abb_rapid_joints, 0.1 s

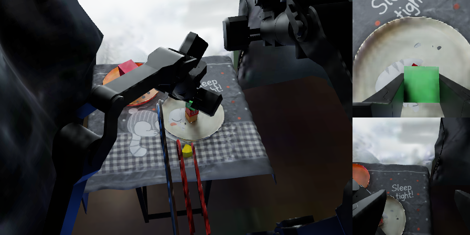R joints 4 79 91 -48 1 0, 389 -221 336, 81 5 -58, 7 -100 1, 70. L joints -39 129 112 -47 0 0, 424 -91 88, 36 -28 -89, -63 -78 0, 26. Camera -128 -1 710, 62 -5 -78, -9 -100 -1
T_ROB_R: MoveAbsJ [4.2,78.6,91.1,-48.1,0.7,-0.2], vmax, fine, tool0;
T_ROB_R: g_MoveTo 70.2;
T_ROB_L: MoveAbsJ [-38.8,128.8,112.3,-46.7,-0.2,0.1], vmax, fine, tool0;
T_ROB_L: g_MoveTo 26.0;

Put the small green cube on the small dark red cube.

T_ROB_R: g_MoveTo 69.9;
T_ROB_L: MoveAbsJ [-38.8,129.0,111.6,-45.6,-0.2,-0.2], vmax, fine, tool0;
T_ROB_L: g_MoveTo 15.2;
